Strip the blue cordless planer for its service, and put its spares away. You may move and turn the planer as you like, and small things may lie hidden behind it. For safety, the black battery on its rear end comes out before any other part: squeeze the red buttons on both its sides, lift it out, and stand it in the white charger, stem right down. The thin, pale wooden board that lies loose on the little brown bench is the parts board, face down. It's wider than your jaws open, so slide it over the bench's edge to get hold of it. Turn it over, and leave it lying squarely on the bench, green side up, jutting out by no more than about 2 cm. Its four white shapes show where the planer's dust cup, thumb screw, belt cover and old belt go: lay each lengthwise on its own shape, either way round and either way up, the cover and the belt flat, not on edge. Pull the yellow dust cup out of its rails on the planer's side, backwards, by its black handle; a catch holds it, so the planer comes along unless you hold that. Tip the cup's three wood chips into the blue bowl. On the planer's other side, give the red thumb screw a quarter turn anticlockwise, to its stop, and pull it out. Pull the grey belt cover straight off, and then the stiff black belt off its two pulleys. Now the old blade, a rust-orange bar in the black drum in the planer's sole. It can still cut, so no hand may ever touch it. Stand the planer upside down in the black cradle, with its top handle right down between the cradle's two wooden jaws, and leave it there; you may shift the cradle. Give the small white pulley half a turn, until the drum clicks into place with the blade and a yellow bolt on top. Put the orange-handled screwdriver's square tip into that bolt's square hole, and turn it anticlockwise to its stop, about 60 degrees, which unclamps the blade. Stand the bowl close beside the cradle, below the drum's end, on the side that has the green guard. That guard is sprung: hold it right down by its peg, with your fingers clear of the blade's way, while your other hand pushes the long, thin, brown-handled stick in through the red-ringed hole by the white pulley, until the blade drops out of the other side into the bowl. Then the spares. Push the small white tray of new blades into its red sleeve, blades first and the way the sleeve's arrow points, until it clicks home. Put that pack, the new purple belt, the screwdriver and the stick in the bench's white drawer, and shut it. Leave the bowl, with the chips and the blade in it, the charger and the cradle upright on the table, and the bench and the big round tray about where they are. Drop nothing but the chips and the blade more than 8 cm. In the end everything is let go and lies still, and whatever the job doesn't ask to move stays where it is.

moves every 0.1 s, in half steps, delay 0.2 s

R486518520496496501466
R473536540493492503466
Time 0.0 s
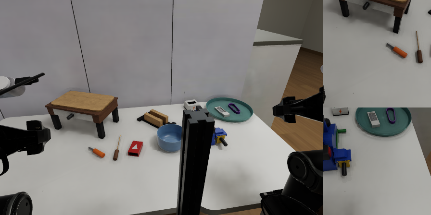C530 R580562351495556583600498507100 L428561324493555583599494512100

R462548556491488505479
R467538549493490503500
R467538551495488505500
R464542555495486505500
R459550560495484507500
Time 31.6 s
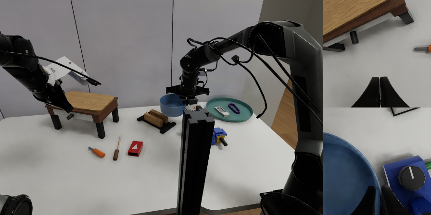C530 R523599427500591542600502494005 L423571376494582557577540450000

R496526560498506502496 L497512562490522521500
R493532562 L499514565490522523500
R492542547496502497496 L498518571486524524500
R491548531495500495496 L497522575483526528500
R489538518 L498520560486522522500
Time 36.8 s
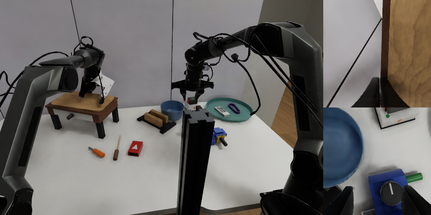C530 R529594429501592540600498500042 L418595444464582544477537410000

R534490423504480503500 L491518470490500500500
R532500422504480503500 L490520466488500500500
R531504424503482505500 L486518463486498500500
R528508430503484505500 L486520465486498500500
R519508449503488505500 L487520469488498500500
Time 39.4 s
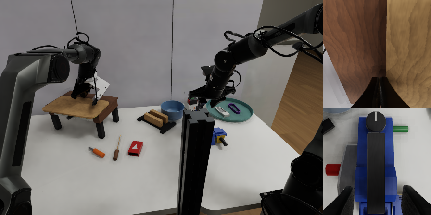C530 R539590405490590542598500522042 L415594432462586533475525406000

hold
hold
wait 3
L504488511
L507478519
L505464515502502498500
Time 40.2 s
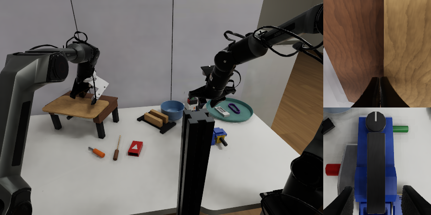C530 R539590405490590542598500522042 L415593432462586533476525406000

L502462502
L495478483507504497500
L491484470515504495500
L485494459526506490534
L479500456533506487534
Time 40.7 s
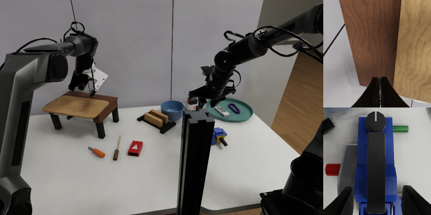C530 R539590405490590542598500522042 L415586433463586535475527407000

L474502449539508486524
L473500447543510487505
L477496445545512486500
L481494446545514484500
L484492442546516482500
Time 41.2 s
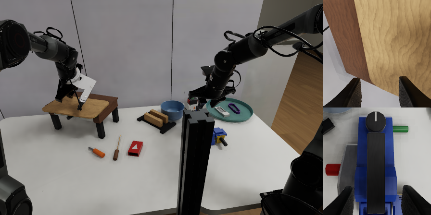C530 R539590405490590542598500522042 L410585420473579555474549417033

L484492440544516481500
L480494438542518479500
L480498438539522476500
L488510443533526471500
L497516449529528471500
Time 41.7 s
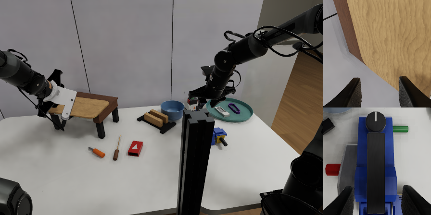C530 R539590405490590542598500522042 L403584406486561578476574437033

L505512468521522475500
L510522479519522475500
L513534486517522474500
L512538488514520476500
L514534492512516480500
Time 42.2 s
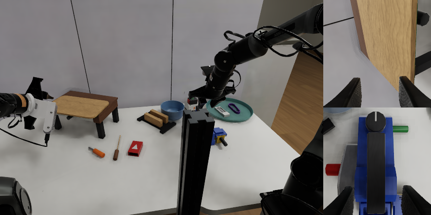C530 R539590405490590542598500522042 L400585398506546588481587456033

L513530496511512484500
L514528498509510485500
L513526498509510485500
L510526500509508485500
L508524499511508486500
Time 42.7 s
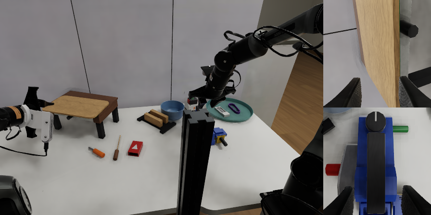C530 R539590405490590542598500522042 L400590398517538591487592464033

L510518502508508489500
L508510501506506491500
L508506501503504494500
L508504499501504494500
L508506499501504496500
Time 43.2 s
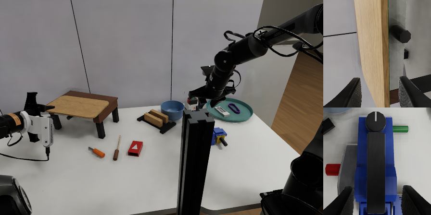C530 R539590405490590542598500522042 L400593398522533592491595469033

L508506499501504494500
L508504499
L504502499
hold
hold
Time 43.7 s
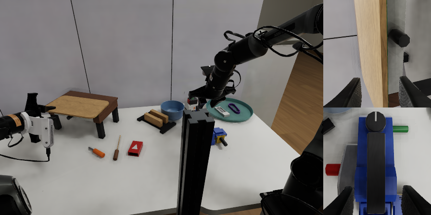C530 R539590405490590542598500522042 L401593398524532592492595469033

hold
hold
L505506515
L511512532
L513516545
L514516547
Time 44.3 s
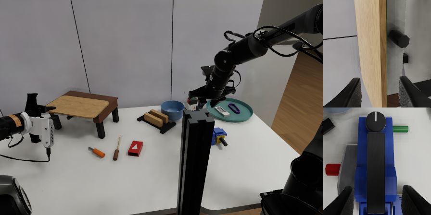C530 R539590405490590542598500522042 L401594399525531592493595470033

L508514534
L505510519
L501506508
L501490506502498502467
L501476506506498501467
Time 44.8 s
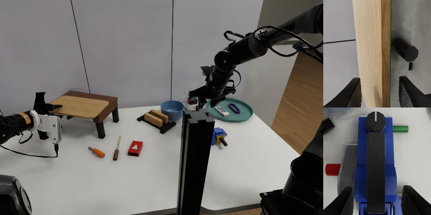C530 R539590405490590542598500522042 L403596405525530592493595470033

L503462509510498500481
L503456509510498500490
L503472507506498501491
L502490502500498500493
L502500500498498502494
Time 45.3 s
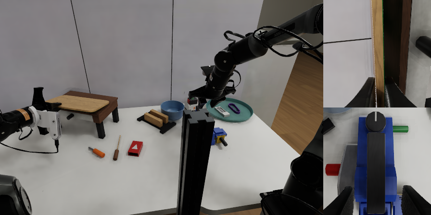C530 R539590405490590542598500522042 L403590406525524594494597477007

L502500500498498502494
hold
hold
hold
hold
hold
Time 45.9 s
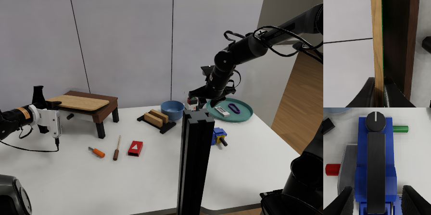C530 R539590405490590542598500522042 L403589407525524594494597477006

hold
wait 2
L500480498
L502458498500500498494
L513430494504498489494
L528406493512496478494
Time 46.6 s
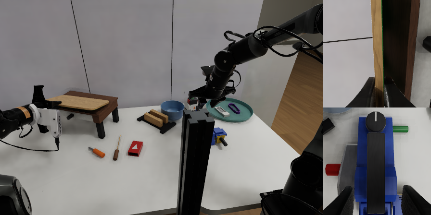C530 R539590405490590542598500522042 L403589407524525594494597476006

L539390488517496471494
L542386489520496467494
L527414495507490436494
L514444498494486406494
L506466501484486383494
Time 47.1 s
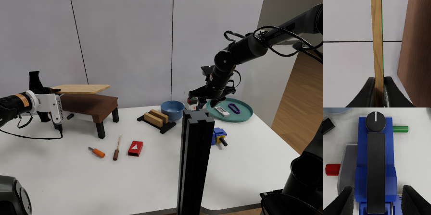C530 R539590405490590542598500522042 L407575404522521595504597478006

L506476503481486377494
L506476503481486377494
L506476503481486377494
L506476503481486375494
L506476503481486375494
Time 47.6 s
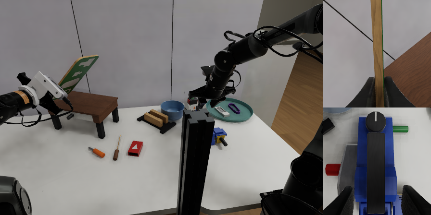C530 R539590405490590542598500522042 L408570404522518596574561472006

L506476503481486375494
L506474503481486375494
L505474505481486375494
L505474505481486377494
L506474503483486377494
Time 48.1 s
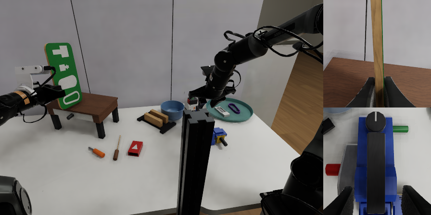C530 R539590405490590542598500522042 L407570404522518596596479482006

L506474503482486379494
L506474503482486379494
L507472505482486379494
L520500503485492408494
L534526504488498439494
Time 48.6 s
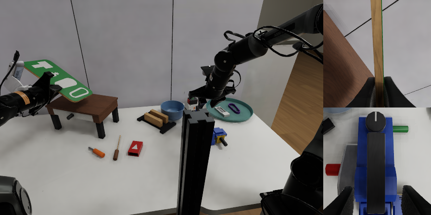C530 R539590405490590542598500522042 L407571404522518596548413505006

L542546503490502464494
L532532505498504479494
L525526506501504484494
L521520508502504486494
L523520506502504488494
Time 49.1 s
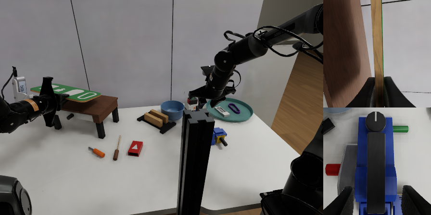C530 R539590405490590542598500522042 L412580404524522594514403519006

L521518506502504488494
L517512505504502490494
L511506506507502493494
L507502507509502497494
L505500507510504500494
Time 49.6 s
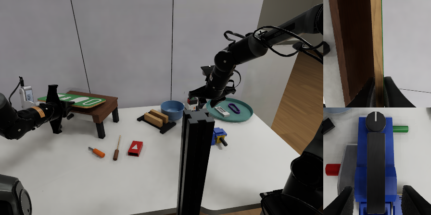C530 R539590405490590542598500522042 L415587404526525593507403524006

L505502507510504500494
L505504505508502499494
L503506505506502499494
L503504505
L502502502
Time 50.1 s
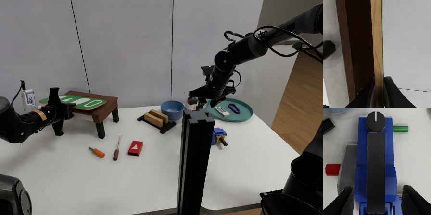C530 R539590405490590542598500522042 L415589404526523594506403522006

hold
hold
L502502502
hold
hold
hold
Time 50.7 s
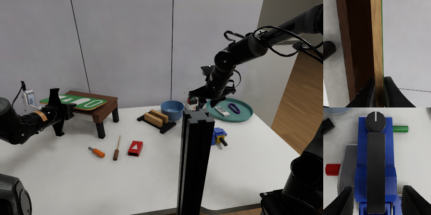C530 R539590405490590542598500522042 L416590404527522594506402521006

hold
hold
hold
L500512500494500501528
L498524498489500504528
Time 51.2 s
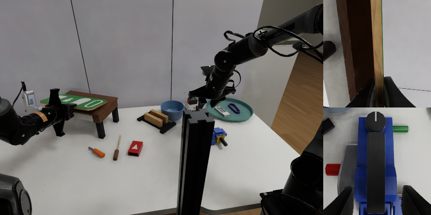C530 R539590405490590542598500522042 L416590404527521594505402520006

L499534496483500505521
L499534496483500505500
L497520483489500502500
L493510468494500501500
L491504458
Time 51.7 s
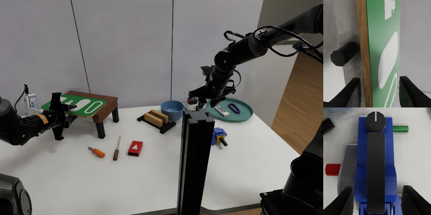C530 R539590405490590542598500522042 L415595404526529592508404528033

L488498451
L494490466
L497486481
L501486492517514544500
L503486496528528584500
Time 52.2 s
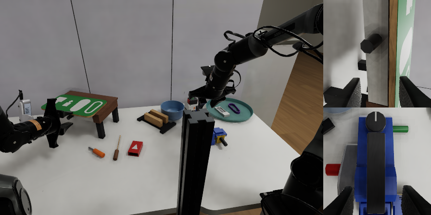C530 R539590405490590542598500522042 L413598397526533591508406532033

L503488496537540616500
L500488498539542627500
L502488498540544631500
L500488498542544633500
L498490489519528603500
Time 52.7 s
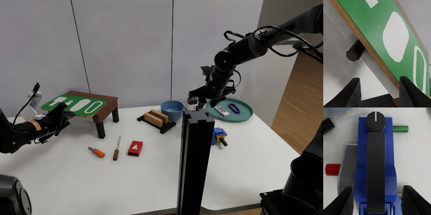C530 R539590405490590542598500522042 L414597396527533591566426507033

L495490483498510571500
L492496476480494547540
L492502474473488538540
L492504474470486535527
L492504474470486535507
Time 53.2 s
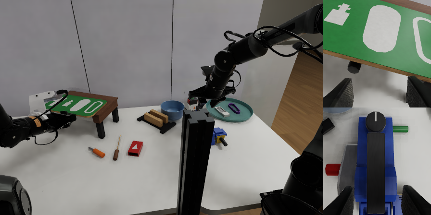C530 R539590405490590542598500522042 L414596395521541589596475489047

L492504478470486535500
L491502480468486533500
L490496486466488531500
L489490494465490528500
L488486498462496522500
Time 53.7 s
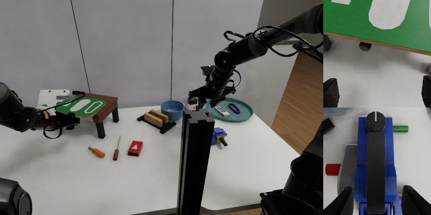C530 R539590405490590542598500522042 L412597390499564577600502499074

L490486500459502515500
L489482504459510505500
L493480507458518497500
L498486510461522489500
L495492507466520486500
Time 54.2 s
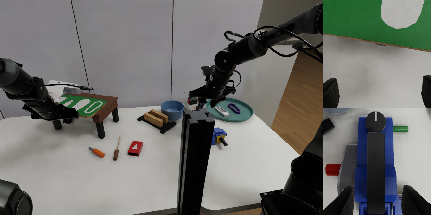C530 R539590405490590542598500522042 L409595392489581558598517495074

L495496505472518487500
L497494506478514486500
L499494506482514487500
L499494506482512487500
L499494508484512487500
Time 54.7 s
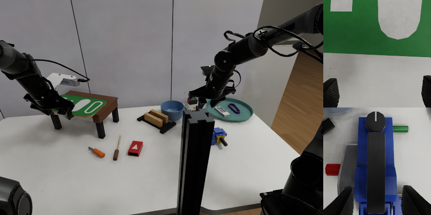C530 R539590405490590542598500522042 L407593395502591541597508478074

L499496504486510489500
L502496500491504492500
L505498497495502495500
L505498497
L505498497
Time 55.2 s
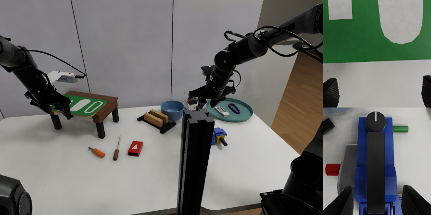C530 R539590405490590542598500522042 L406593397509594532595501470074

L505496497
L504496499
L502496500
hold
hold
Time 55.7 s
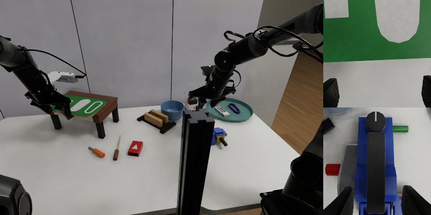C530 R539590405490590542598500522042 L407593396510595531595500470074

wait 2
L498522502
L497546504
L497550506
L497548504500498500500
L503528517
L507516528
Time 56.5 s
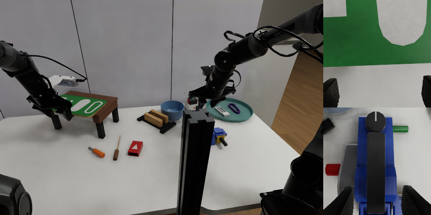C530 R539590405490590542598500522042 L407597397511594531596499471074

L508508534
L510502534
L511502528
L509504518
L510504514
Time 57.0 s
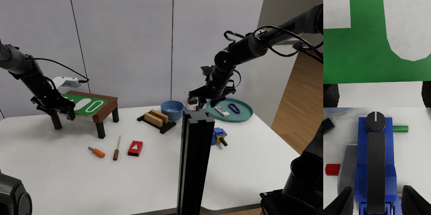C530 R539590405490590542598500522042 L407599402511594532596499472074

L510504514
L511504518
L511504518
L509504516
L508502510
